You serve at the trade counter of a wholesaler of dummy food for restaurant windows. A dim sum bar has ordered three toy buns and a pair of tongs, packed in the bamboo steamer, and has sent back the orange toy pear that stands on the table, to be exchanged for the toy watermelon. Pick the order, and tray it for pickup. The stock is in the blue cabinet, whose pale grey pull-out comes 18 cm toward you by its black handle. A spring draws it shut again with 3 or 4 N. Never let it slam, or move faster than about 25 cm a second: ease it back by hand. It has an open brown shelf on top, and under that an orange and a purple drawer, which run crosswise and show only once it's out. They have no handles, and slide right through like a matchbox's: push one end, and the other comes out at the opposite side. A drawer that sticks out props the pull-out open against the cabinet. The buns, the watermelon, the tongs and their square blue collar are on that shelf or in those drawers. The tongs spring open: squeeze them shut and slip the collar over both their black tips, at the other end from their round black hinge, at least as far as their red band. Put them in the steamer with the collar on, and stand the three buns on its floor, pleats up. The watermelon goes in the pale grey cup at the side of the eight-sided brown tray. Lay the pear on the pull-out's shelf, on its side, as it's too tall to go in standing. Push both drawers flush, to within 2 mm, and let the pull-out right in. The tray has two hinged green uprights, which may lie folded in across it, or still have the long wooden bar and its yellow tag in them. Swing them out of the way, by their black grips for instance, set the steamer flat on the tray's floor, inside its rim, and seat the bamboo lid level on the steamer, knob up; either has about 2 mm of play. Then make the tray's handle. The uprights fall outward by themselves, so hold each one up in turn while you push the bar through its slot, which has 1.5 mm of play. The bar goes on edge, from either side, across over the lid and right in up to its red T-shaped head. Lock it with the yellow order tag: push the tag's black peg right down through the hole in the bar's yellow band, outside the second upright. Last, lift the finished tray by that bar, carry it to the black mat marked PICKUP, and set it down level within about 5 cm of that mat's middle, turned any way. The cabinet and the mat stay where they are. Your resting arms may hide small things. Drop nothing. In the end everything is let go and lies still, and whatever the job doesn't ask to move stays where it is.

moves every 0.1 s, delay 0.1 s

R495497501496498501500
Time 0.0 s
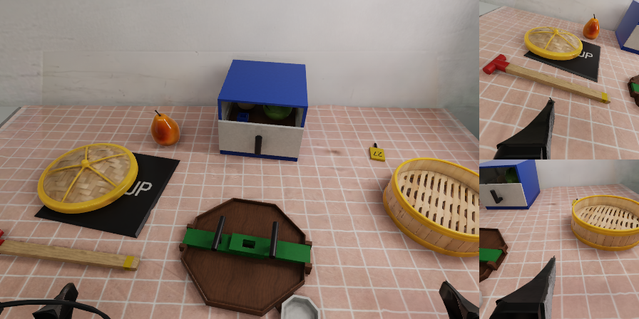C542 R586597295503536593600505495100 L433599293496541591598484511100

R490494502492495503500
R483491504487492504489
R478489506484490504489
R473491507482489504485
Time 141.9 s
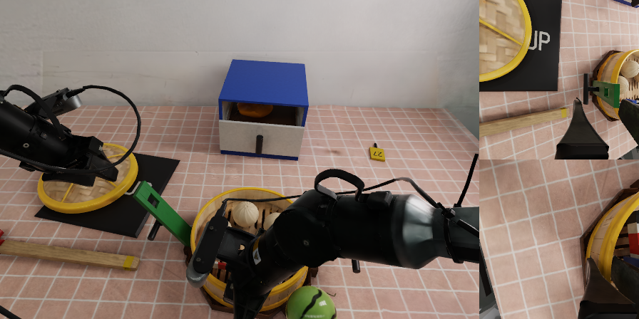C542 R500614300464593510527500596021 L446586337540588527592463485044

L477508524499493508496
L474509528499493509500
L469511534499492511500
L477507525500493508500
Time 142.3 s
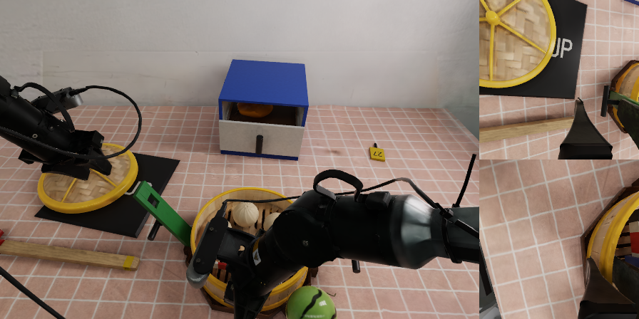C542 R501614300465593509527500596021 L439590345531592525595470492041

L476507525500493509500
L474508528500493509500
L469510534501492511500
L477507525501494508500
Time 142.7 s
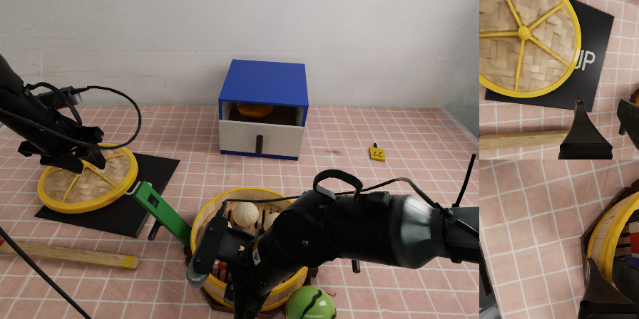C542 R501614300465593510527500596021 L432594353522595524597478499041

R500492500 L476506525502493509500
R500485499 L474506529502493510500
R501479499 L469508534503491511500
R501482499 L477505526503494509500
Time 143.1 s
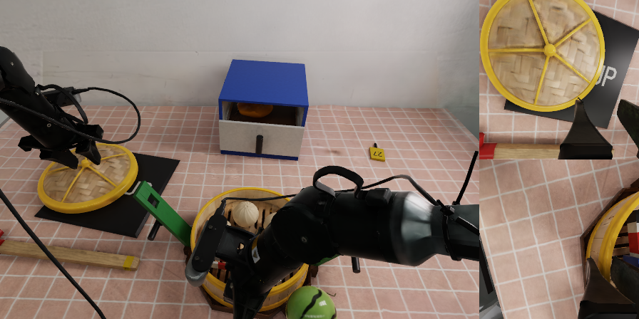C542 R501613300466593509527501596021 L425599361512596524599486506041

R501477499 L476505526503493509500
R502472499 L474506529504493510500
R503465499 L469507535504491511500
R502473499 L477504525504494509500
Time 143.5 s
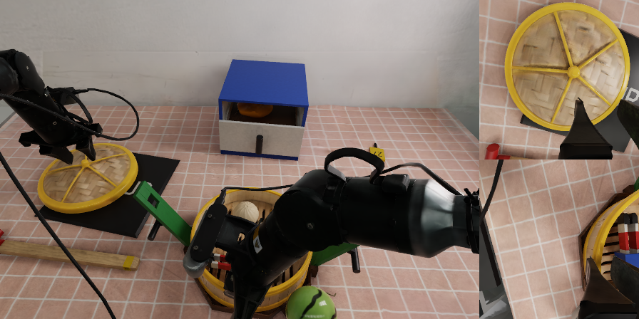C542 R501606300466594509527501596021 L417603369502597525599494513041

R514476498501504501509 L486499515503496505500
R526476497500509501509 L493494507503499503500
R533476496500511501505 L495492506503499502500
R537477497500512501510 L497492505503499502500
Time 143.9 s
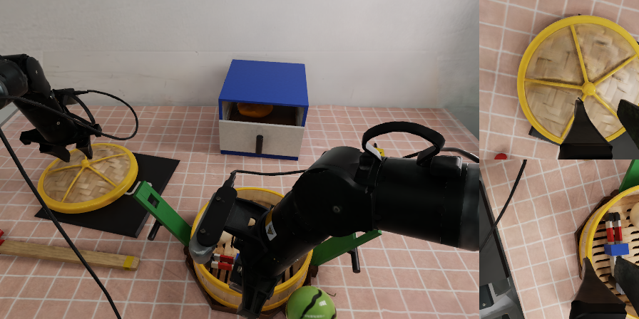C542 R504598299465593511531500595029 L414606372497597525599499517041

R539477497500513501510 L497493505503499502500
R538478497500513501505 L497494504502500502500
R538478496501514502508 L498495503
R539478496501515502508 L499496502
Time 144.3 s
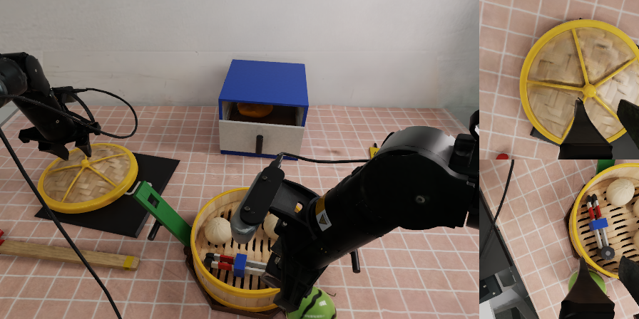C542 R516589299465592517544500590040 L413605373496596526598500517041

R536480496501514502500
R536479497501514503500
R534481497502514503500
R532483497502513503500
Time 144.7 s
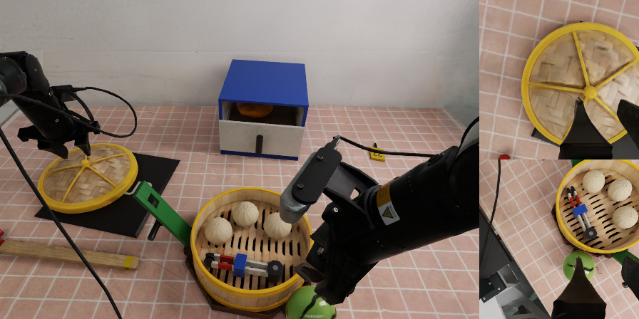C542 R526582298465591524557500582046 L413604374495596527599500517041

R523489497501509502500
R519492498501508502500
R517493498501507502500
R517493498501507502500
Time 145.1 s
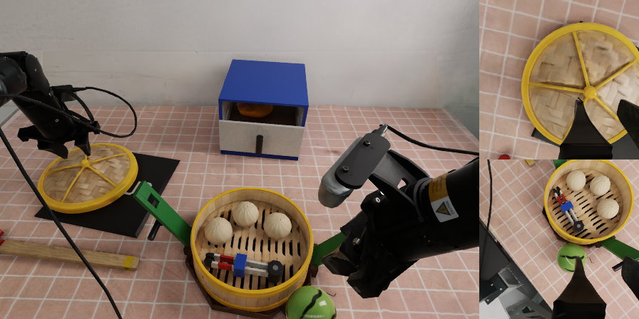C542 R533577298465589529566500576046 L413604374495596527599500517041

R515494498501506501500
R513496498501505501500
R511497498501505501500
R511497498501504501500
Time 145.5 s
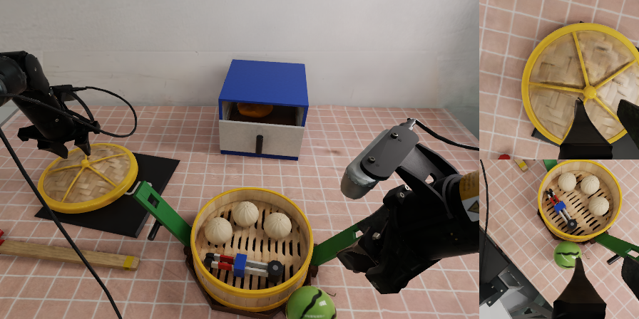C542 R537574297466588533570501571046 L413604374495596527599500517041

R511497498500504501500
R510497499500504501500
R507499499
R505500498
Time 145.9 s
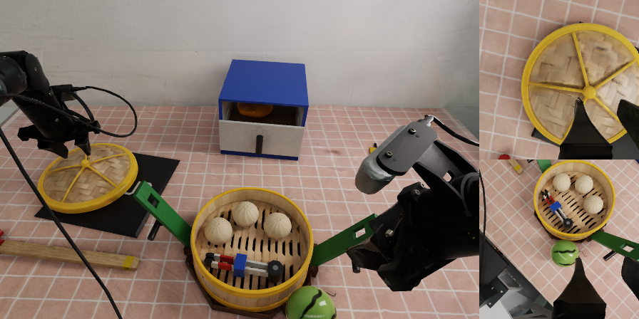C542 R539573297466588534573501569046 L413604374495596527599500517041

R503500498
R503501499
R503501499
R503501499
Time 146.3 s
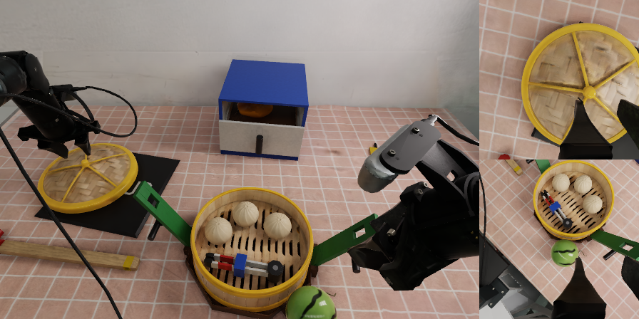C542 R539573297466587535573501568046 L413604374495596527599500517041

R502501499
hold
hold
hold
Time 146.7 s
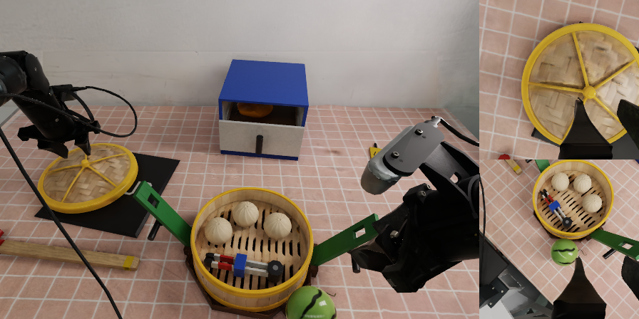C542 R540573297466587535573501568046 L413604374495596527599500517041

hold
L499515503
L499530506
L499529506
L499527504
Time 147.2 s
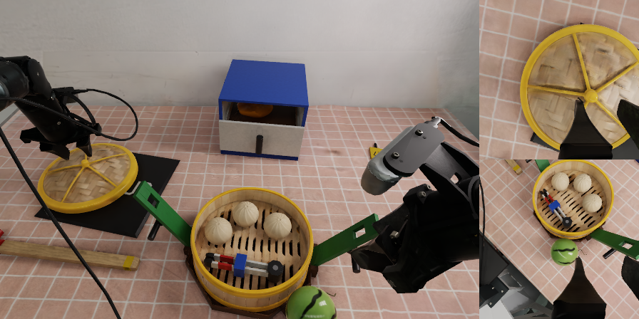C542 R540573297466588535573501568046 L413607375495596529599500517041

L500522502
L500516502
L500514501
L500511500499499499494
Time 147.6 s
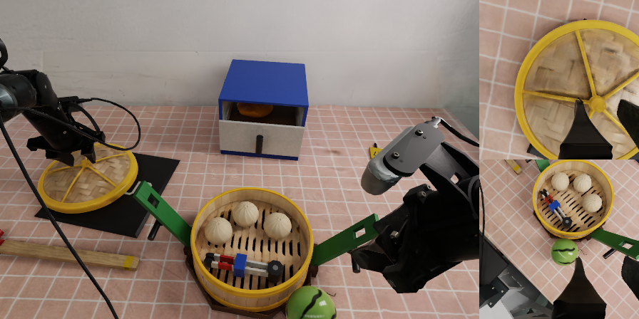C542 R540573297466588535573501568046 L412612375495596529598500517041

L500510500499499499494
L500509500498500500488
L500508500498500500488
L500507499498500499488
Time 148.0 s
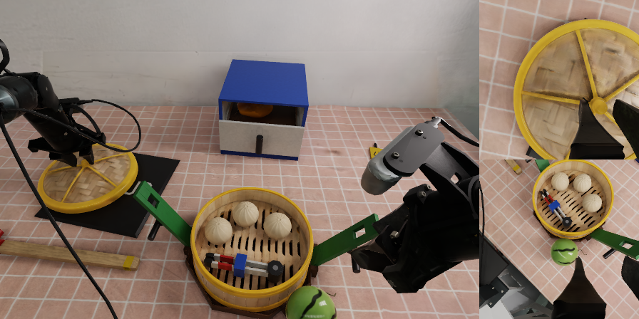C542 R540573297466588535573501568046 L412613376495596529598500517028

L500506499499500499488
L500505500499500500488
L500503500499499500490
L500503500499499500491
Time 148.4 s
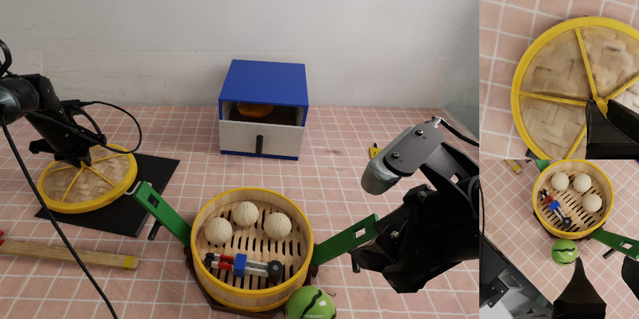C542 R540573297466588535573501568046 L412614375495596528599500517016

L500503500499500500495
L500503499499500500495
L501487498499500500494
L500472498500500500504
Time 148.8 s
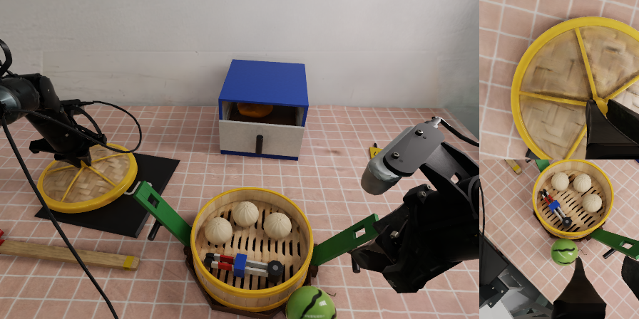C542 R540573297466588535573501568046 L412614376495596528598500517016

L509453492503503500500
L517436488508507501500
L527425485512511501500
L533422483514514501500
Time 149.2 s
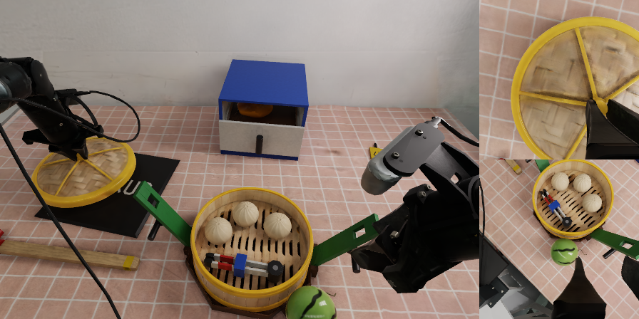C542 R540573297466588535573501568046 L415603373495596529599501514016

L539428480514516501500
L542433477513517501500
L546438475513519501500
L549440475513520500500
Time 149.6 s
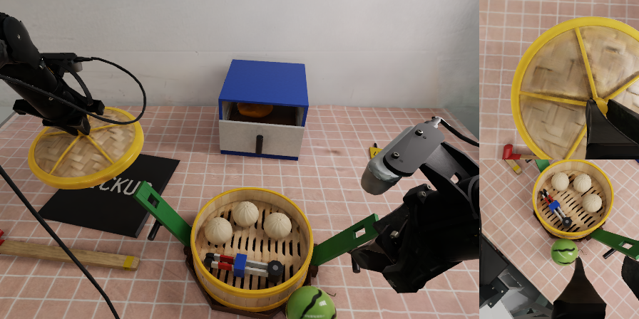C542 R540573297466587535573501568046 L426582368500591542600502498016

L553445473512521500500
L556448472512522500500
L552459473510520500500
L547467476508518499500
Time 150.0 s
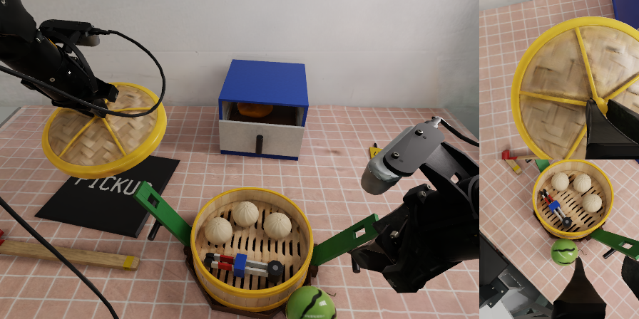C542 R540573297466587535573501568046 L443567360509586550597504475016

L543474478507516499500
L530480483505512499500
L531483483505512499500
L535484481504512499500
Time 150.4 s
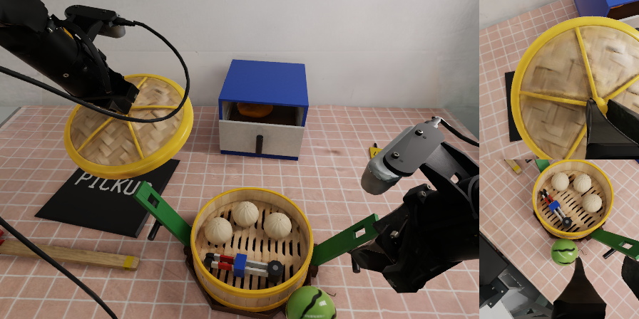C542 R540573297466587535573501568046 L455562355518584552591505460016

L541485478504514499500
L533485483504511498500
L532489482503511499500
L534492481501511499500
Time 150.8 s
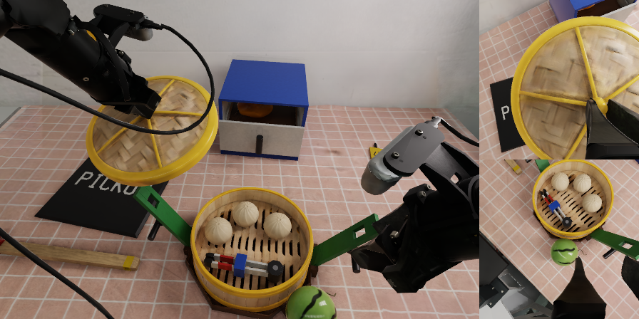C542 R540573297466587535573501568046 L467561350524583550586506449016

L540495478501513499500
L530494483501510499500
L529498483500509499500
L531501482499509499500
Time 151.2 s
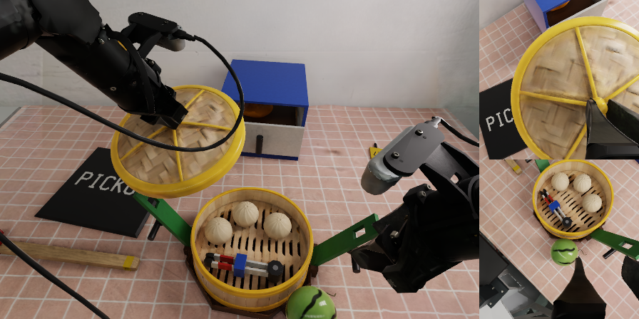C542 R540573297466587535573501568046 L478562345529584545579505439016

L536506480498510500500
L528505485498508500500
L526510486497506501500
L527514485496505502500
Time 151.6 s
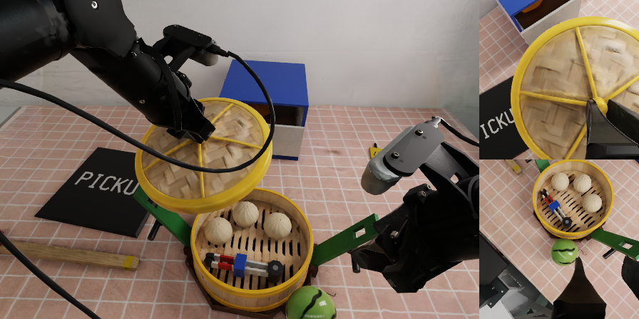C542 R540573297466587535573501568046 L488565339533586539572504430016

L531518483495506502500
L524513487496504501500
L522515487496503502500
L522518487496502503500
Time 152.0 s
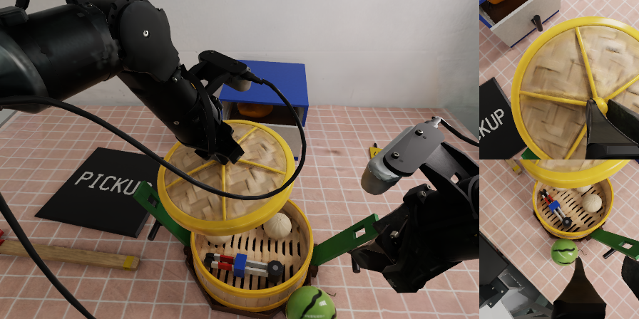C542 R540573297466587535573501568046 L497572335533589532567501426016

L526523485495502504500
L519518489496501503500
L516520490496500504500
L512521491496499505500
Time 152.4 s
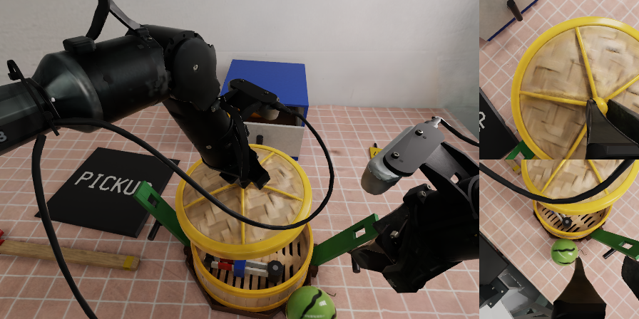C542 R540573297466587535573501568046 L505580330529593525565500424016

L512523491496499505500
L510521491496499504500
L507514493497499503500
L504510497
